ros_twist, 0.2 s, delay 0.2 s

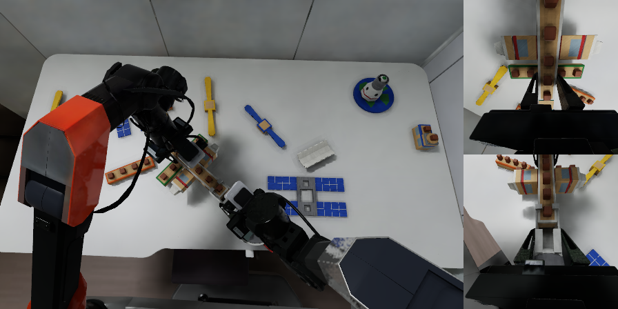R 276 35 68, 47 62 -63, 80 -60 1, 39. L 372 165 76, -16 -21 -96, -80 60 1, 31. Camera 178 23 690, 32 2 -95, 8 -100 0

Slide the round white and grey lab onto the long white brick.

right_twist: {linear: {x: 0.031, y: 0.038, z: -0.001}, angular: {x: 0.00, y: 0.00, z: 0.00}}
right_gripper: {position: 0.000}
left_twist: {linear: {x: 0.000, y: 0.000, z: 0.000}, angular: {x: 0.00, y: 0.00, z: 0.00}}
left_gripper: {position: 0.000}
